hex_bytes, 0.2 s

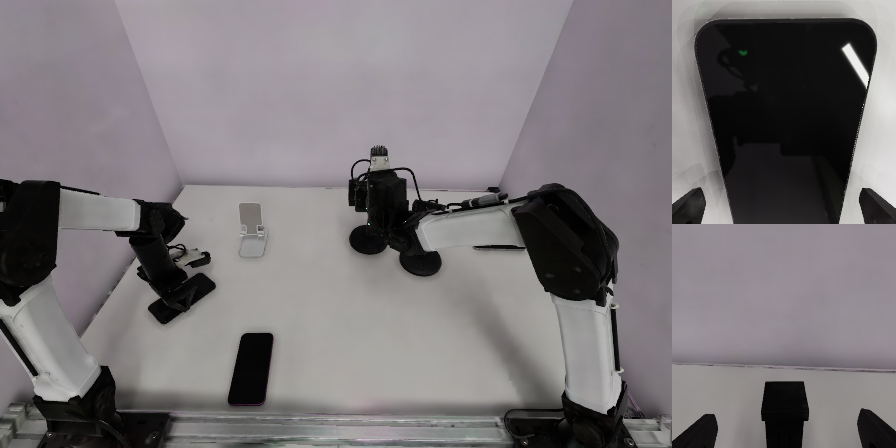R 97 438 661, 0 12 99, 100 -3 0, 84. L -382 638 468, -1 100 -2, 77 -1 -63, 93. Camera 661, 0 66 75, 100 -1 0

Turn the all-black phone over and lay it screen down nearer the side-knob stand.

81E7F678E7ED80D7F81BB7FB80981080080080001C
